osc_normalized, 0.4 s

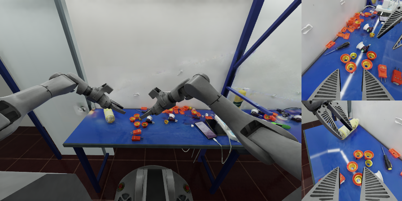R 338 71 131, 34 61 -72, 87 -49 0, 55. L 395 230 126, 32 -62 -72, -89 -45 0, 55. Base. Camera -240 26 569, 87 1 -50, 2 -100 1

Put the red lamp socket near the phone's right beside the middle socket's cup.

done
